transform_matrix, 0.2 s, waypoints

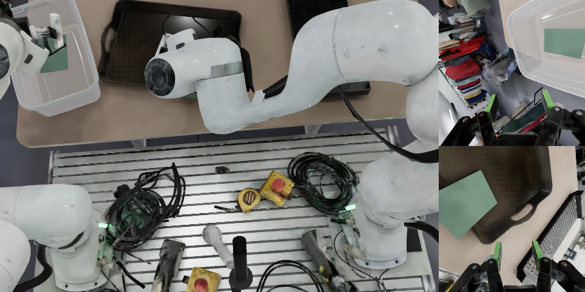R 367 -12 123, 51 -34 -79, 66 -44 61, 50. L 455 475 241, 72 27 -64, -65 -6 -75, 73. Camera -174 13 1043, 33 -1 -94, -7 -100 -2
right matrix: 0.554 0.660 0.508 0.367 0.833 -0.435 -0.342 -0.012 -0.005 0.613 -0.790 0.123; gripper: 0.050
left matrix: 0.239 -0.654 0.718 0.455 -0.961 -0.055 0.270 0.475 -0.137 -0.755 -0.642 0.241; gripper: 0.073

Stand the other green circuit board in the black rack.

right matrix: 0.545 0.662 0.514 0.347 0.834 -0.363 -0.416 0.023 -0.089 0.655 -0.750 0.124; gripper: 0.045
left matrix: 0.239 -0.654 0.718 0.455 -0.961 -0.056 0.270 0.475 -0.136 -0.755 -0.642 0.241
